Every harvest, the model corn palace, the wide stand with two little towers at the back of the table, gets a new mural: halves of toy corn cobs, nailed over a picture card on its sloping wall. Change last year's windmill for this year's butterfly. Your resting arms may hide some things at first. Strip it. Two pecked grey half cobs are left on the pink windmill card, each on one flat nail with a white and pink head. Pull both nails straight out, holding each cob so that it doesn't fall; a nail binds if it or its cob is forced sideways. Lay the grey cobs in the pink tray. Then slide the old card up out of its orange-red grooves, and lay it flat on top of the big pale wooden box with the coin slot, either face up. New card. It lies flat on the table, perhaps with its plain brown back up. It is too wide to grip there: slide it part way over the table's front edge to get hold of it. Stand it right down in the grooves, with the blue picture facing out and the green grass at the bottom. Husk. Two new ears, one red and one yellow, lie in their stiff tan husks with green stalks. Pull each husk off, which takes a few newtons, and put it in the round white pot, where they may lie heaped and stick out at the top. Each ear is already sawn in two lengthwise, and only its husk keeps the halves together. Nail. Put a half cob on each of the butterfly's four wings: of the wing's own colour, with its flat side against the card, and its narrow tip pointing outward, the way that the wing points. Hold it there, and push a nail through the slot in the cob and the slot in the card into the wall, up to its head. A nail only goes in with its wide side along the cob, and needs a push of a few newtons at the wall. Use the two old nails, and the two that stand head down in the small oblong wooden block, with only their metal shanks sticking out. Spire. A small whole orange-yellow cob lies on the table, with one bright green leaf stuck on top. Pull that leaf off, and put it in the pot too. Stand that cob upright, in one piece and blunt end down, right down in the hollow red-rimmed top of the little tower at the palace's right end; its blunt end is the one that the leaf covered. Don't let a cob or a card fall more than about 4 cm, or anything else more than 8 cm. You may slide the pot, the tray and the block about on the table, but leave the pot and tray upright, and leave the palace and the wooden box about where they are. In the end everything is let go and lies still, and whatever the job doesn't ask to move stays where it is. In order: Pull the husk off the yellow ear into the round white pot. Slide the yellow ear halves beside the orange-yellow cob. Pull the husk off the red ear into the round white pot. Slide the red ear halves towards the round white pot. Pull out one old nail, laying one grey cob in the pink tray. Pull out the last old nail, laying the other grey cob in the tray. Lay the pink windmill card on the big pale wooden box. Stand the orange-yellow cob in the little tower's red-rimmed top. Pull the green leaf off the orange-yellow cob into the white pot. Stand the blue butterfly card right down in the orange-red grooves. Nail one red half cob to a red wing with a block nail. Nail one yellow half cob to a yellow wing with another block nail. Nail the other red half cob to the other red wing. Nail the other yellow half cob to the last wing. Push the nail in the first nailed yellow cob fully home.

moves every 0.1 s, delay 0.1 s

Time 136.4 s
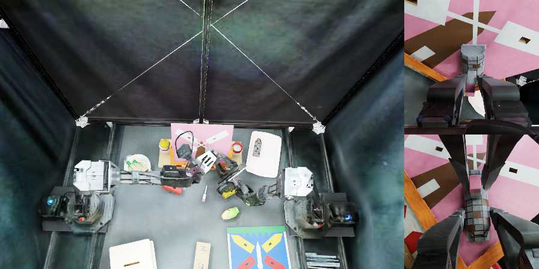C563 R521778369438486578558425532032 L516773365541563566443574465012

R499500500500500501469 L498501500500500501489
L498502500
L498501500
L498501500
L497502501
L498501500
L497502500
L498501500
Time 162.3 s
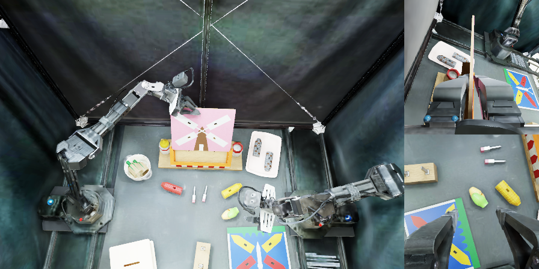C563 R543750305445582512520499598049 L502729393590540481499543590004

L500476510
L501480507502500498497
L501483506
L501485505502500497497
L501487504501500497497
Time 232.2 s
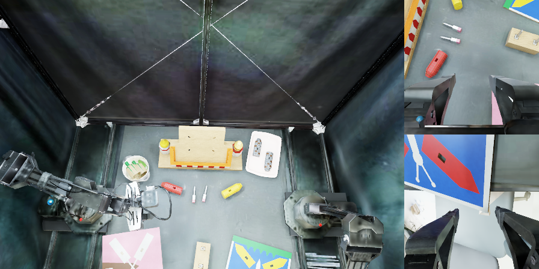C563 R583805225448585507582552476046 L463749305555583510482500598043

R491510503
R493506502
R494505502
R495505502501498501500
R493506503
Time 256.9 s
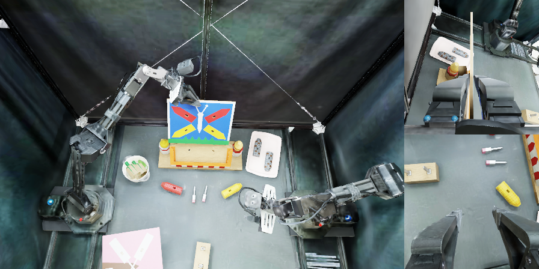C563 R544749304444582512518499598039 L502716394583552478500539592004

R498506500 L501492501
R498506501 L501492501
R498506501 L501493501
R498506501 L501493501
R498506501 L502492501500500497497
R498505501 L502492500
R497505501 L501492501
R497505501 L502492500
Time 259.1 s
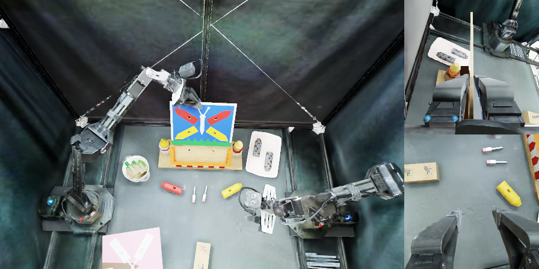C563 R544749304444582511518499598039 L504722395584549476502541591004

R497505500 L501497501
R498505501 L501495501
R497505501 L501496502
R497505501 L501495501
R498506500 L501495501
R497505501 L501495501
R497505501 L501495501
R497505501 L501495501
R497505500 L501495500
R498506501 L501496501
R498505500 L500496500
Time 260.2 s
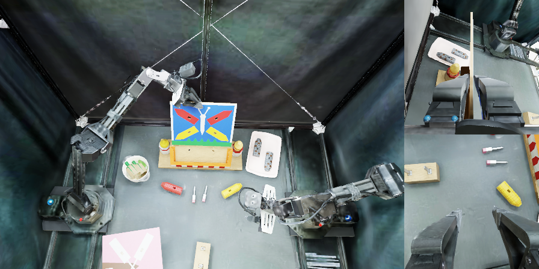C563 R543749304444582511518499598039 L504722395584549476502541591004

R498505500 L500496501
R498504501 L500497501
R498505500 L500496501
R498504500 L500497501
R498504500 L500496501
R498504501 L500497501
R498504501 L500497501
R498504500 L500497501
R498504500 L500496501
R498504500 L498496499500500498497
R498504500 L498496496
R498504500 L497497497
R498504500 L497495496
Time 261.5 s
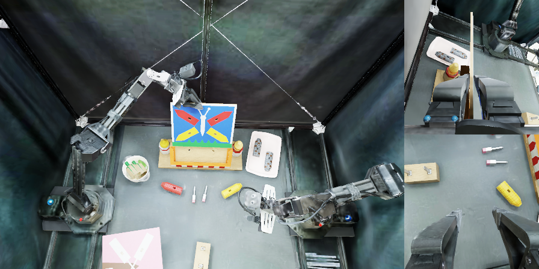C563 R543749304444582511519499598039 L504724395584548475502543590004

R498504501 L497495495503500498497
R498504501 L498497494503500498497
R498504500 L498498494
R498504500 L498499493
R498504500 L499496495
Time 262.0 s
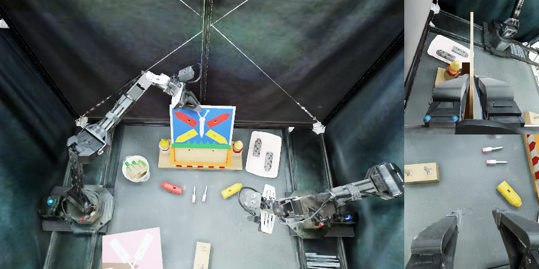C563 R543749304444582511519499598039 L503727394584548476501542591004

R498504501 L500498495
R498504501 L500499496
R498504500 L500498495
R498504500 L499499496
R498504501 L500499495
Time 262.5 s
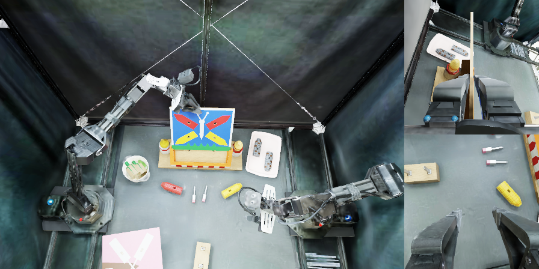C563 R543749304444582511519499598039 L503729393584548476501542591004

R498504500 L500497495
R498504500 L500495496
R498504500 L500493497
R498504500 L500493497
R498504500 L500492497
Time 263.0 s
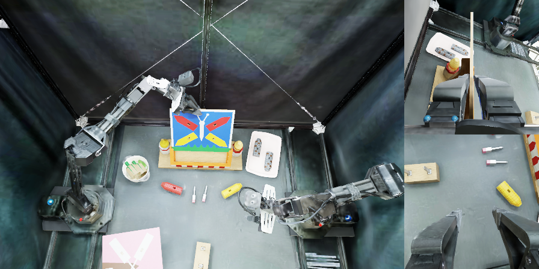C563 R543749304444582511519499598039 L503730392584548476502542591004

R498504501 L500494498
R498504500 L500494498
R498504500 L500494498
R498504501 L500494498
R498504501 L500494498
R498504500 L500493498
R498504500 L500494498
R498504501 L500494498
R498504501 L500494498
R498504500 L500493498
R498504500 L500497496
R498504500 L501503495
R498504501 L501507493500500500497
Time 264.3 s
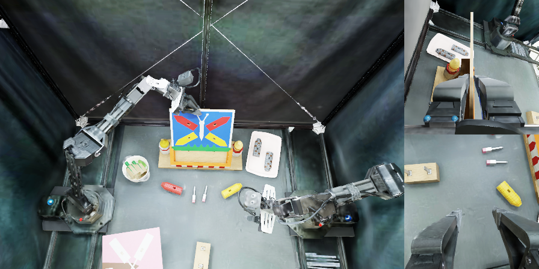C563 R543749304444582511519499598039 L503730392585548477502541591004

R498504501 L503511492
R498504500 L502513491
R498504500 L501513490
R498504501 L501515489500501500497
R498504501 L501517489
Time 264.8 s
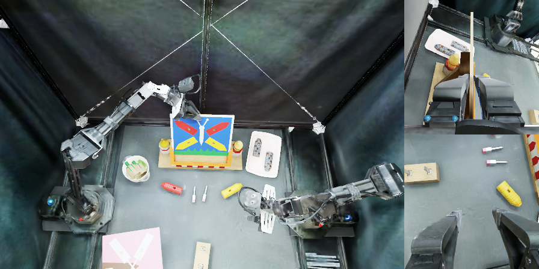C563 R543749304444582511519499598039 L503736389584548477501541591004

R498504500 L501517488
R498504500 L501516490
R498504500 L500511492
R498504500 L500508493
R498504500 L500508493
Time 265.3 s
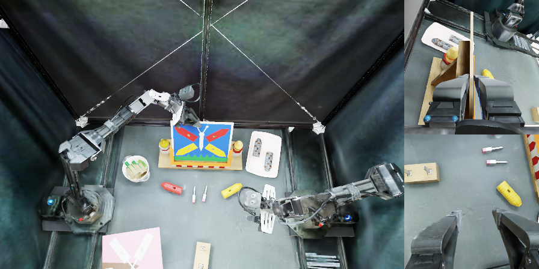C563 R543749304444582511519499598039 L503743386584549476502541591004

R498504500 L501506494
R498504501 L501505494501501501497
R498504500 L500505494
R498504500 L500504495
R498504500 L500503496
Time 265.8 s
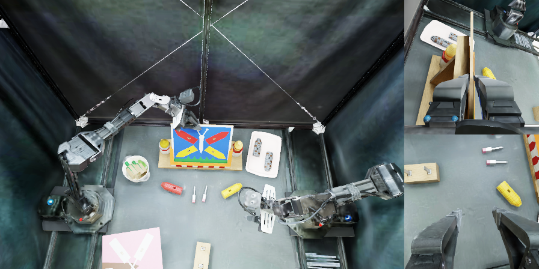C563 R543749304444582511519499598039 L503746384584549477502541591004

R498504500 L500504496
R498504500 L501501498
R498504500 L501497501499500499497
R498504500 L501497501
R498504501 L501498500
R498504501 L502498499
R498504500 L501498500
R498504500 L501497499
R498504500 L501498500
R498504501 L501498500
R498504500 L502497500
R498504500 L501498500
R498504500 L502498500
R498504501 L502498500
R498504500 L502498500
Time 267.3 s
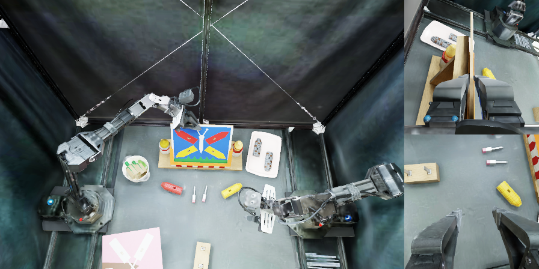C563 R543749304444582511519499598039 L503746384584549477502541591004

R499503501 L502498500
R499503500 L502499499
R498502501
R499502500
R499503500
R499502500
R499503500
R499502501
R499503501
R499503501
R499503500 L500500500500500500535
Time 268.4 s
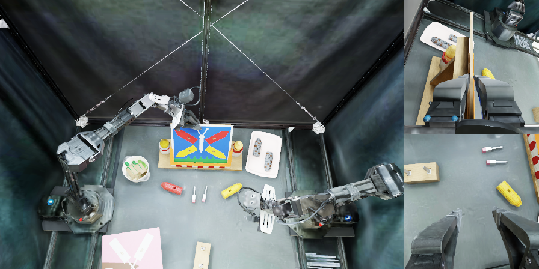C563 R543749304444582511519499598039 L503745384584548477502541591004

R499503500 L500500500500500500535
R499503500 L500501500500500500525
R499503501 L500502500500500501506
R499502500 L499503500
R499503500 L499503500
